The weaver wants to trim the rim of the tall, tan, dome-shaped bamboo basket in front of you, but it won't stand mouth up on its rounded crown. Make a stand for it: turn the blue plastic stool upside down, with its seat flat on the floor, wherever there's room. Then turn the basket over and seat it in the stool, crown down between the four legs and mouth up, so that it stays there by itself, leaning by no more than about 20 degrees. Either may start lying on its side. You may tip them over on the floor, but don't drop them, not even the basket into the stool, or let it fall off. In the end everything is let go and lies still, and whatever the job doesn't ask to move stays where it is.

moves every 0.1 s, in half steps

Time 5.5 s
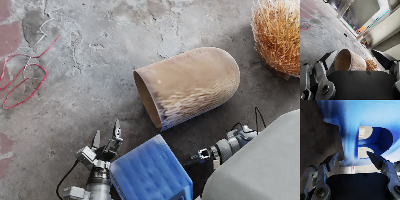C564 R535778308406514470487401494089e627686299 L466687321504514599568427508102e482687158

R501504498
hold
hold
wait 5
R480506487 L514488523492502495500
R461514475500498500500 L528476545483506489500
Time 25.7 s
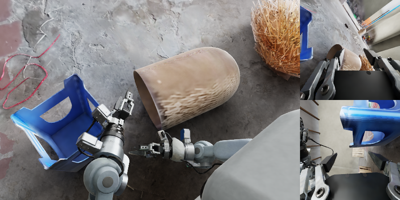C564 R478737312401485498485599507095e620690300 L479685347513529595557420517061e458695191

R568490494489490498500 L524564540505496496500
R569492493488490497500 L529568533509496494500
R572492492488490497500 L528566530514494493500
R570494491487490498500e542466501 L530576524513494492500
R569494493487492498500e539468495 L530570517514494490500
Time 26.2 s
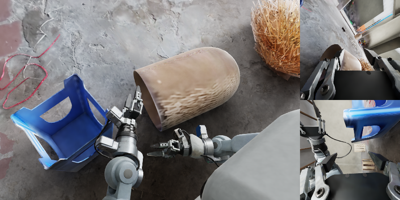C564 R498734310401486490487599494095e633679304 L485699356508514599552415508061e468699192

R571494494488496497500 L527566510517494489500
R570494495488496497500 L524564506515496491500
R569494493488496500500 L522562503515498488500
R571494494491498499500 L521556501516500487500
R572498492492500497500 L520558499515500488500
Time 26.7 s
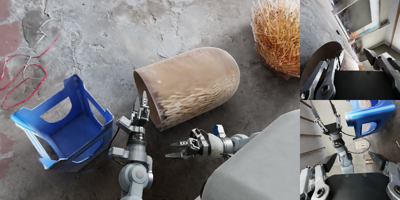C564 R516732310402486489488598484095e641670304 L491710358507495600543410493061e477702193

R572496492491500499500 L517556497513504487500
R565496492493500500500 L516550498510506485500e497502519
R557500494 L509542501509504487500e490502522
R547502495497502498500 L511530502508506491500
R524504496e511492490 L509532501505508489500
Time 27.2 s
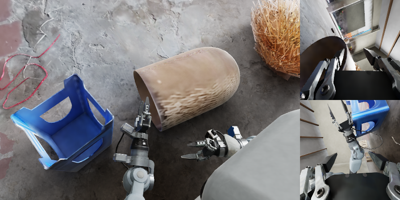C564 R530731309402485491488597480095e646663305 L494719357510484598531407481061e478703198

R508504495 L509532501503510485500
L508530503503510485500
L503522502502508489500e483498522
L499518504501506491500e475496520
L505516503500508493500
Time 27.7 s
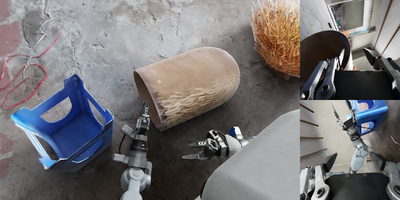C564 R530731309401486491488597480095e647663304 L495724358515480597519405477061e476703202

L508518503499510490500
L503516502499510490500
L504516505499508490500
L502510504500504493500
L503506502e485496509
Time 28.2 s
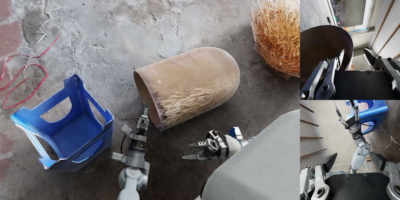C564 R530731308401486491488597480095e647663304 L496727358520479596509403476061e475703205

Le482496505
L504500501
hold
hold
hold
L512496522500500500480
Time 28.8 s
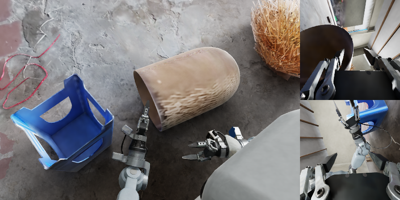C564 R530731308401486491488597480095e647663304 L497727359520479596509403477058e473702207

L524490544499500502480
L520488535502500501486
L514492530
L513500532e493496533
L516492537e488496537
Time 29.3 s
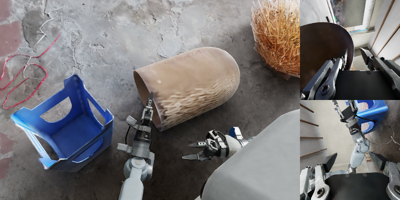C564 R530731308401486491488597480095e647663304 L501725368520478596510403476041e474703214

L512496522
L511498517
L508500517
L509496520
L506498516e482494520
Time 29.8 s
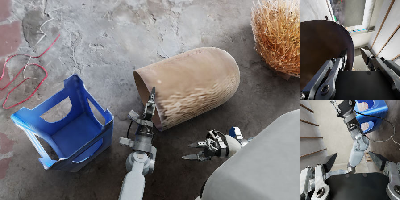C564 R530731308401486491488597480095e647663304 L502724372520478596509403476041e474702219

L506498513e481492518
L510498514
L507500514
L507500512
L504500505
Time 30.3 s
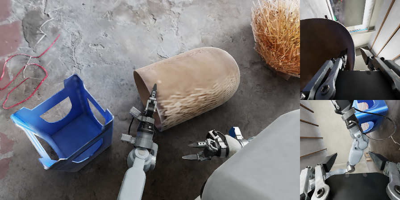C564 R530731308401486491488597480095e647663304 L504723375520478595510403476041e473701223

Le486496503
Le486496503
hold
hold
hold
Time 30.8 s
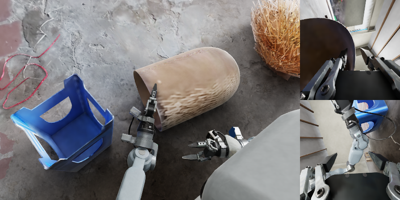C564 R530731308401486491488597480095e647663304 L504724375520478596510403476041e471701224

hold
L500500500500500500460
L500500500500500500460
L497498501500500500472
L497498501500500500490
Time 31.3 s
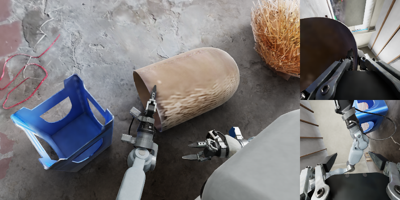C564 R530731308401486491488597480095e647663304 L504724375520479596510403476010e471701224

L499496502500500500490
L502496501500500500490
hold
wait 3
L499476509
L498452518
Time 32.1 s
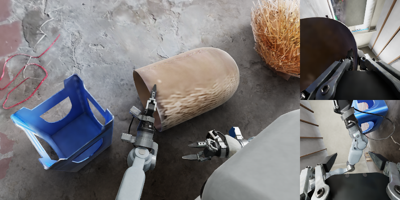C564 R530731308401486491488597480095e647663304 L504722376520480596510403478010e470700223

L495422526
L495402530502500501490
L493386533500500507490
L493378533500500512490e450478515
L491372532498500513490e445474522
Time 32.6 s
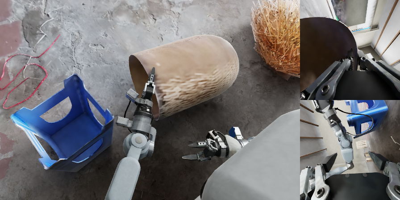C564 R530731308401486491488597480095e647663304 L502701384521486597517403482010e462697225

L495372530496502517490
L495374526495502518490
L492372523497500519490
L494414513501500510490
L498456503
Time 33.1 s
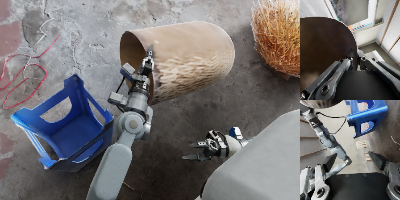C564 R530731308401486491488597480095e647663304 L500677389523493597529405486010e452691231

hold
hold
hold
hold
L492456509495500511490
L485412516491500521490
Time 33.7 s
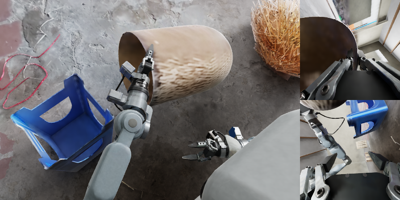C564 R530731308401486491488597480095e647663304 L500675390523499597533406491010e449688233

L478368519495500526490
L480364516494500524490
L478374512491498528490
L475374510490498529490
L471372507489498531490
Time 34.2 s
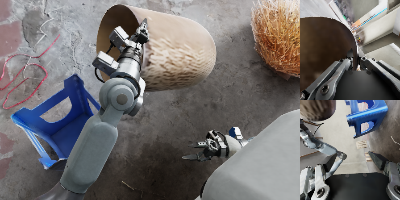C564 R530731308401486491488597480095e647663304 L495650393521514597553415501010e439674246

L470372506490498534490
L466376501490498534490
L462384499488498533490
L459392497488496533490
L456396495488494533490
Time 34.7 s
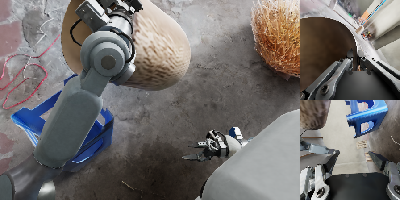C564 R530731308401486491488597480095e647663304 L487622392513535593577438513010e431646262

L454402489486494532490
L451406487486494532490e479366517
L447414482486494532491e478362505
L438422478484492535491
L434436473483490534491
